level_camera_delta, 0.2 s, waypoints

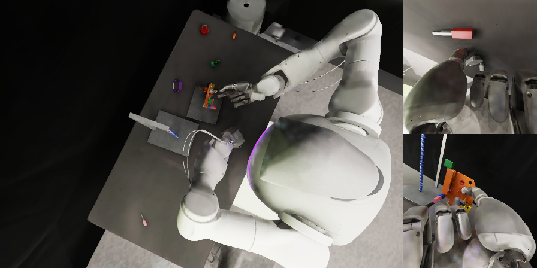R 82 924 265, -96 -22 -17, 15 -92 37, 25, tips -52 -70 199, -49 -101 198, -29 -70 100, -9 -76 95, 8 -85 85. L 160 1075 56, 3 100 -6, 61 3 79, 44, tips -50 71 196, -48 124 196, -23 78 97, -4 79 90, 17 85 83. Camera 1089, 0 100 9, 100 0 0

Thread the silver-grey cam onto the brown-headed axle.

R500500500500500500502t500500500i500501500 L500502500500500500499m500500500
